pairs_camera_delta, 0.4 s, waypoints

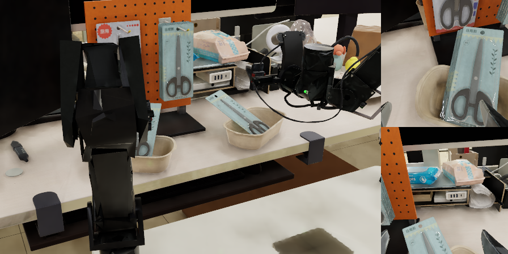R 175 -138 1138, -45 -36 82, 89 -12 44, 88. L -167 -11 994, -17 6 98, 98 -7 17, 89. Camera 517, 0 -92 -40

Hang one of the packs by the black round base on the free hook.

R: position x=+50 y=+9 z=+4 rotation rx=-1.3 ry=+0.2 rz=-1.1 grip=+1 | L: position x=+20 y=-3 z=+31 rotation rx=-7.2 ry=+5.4 rz=+1.8
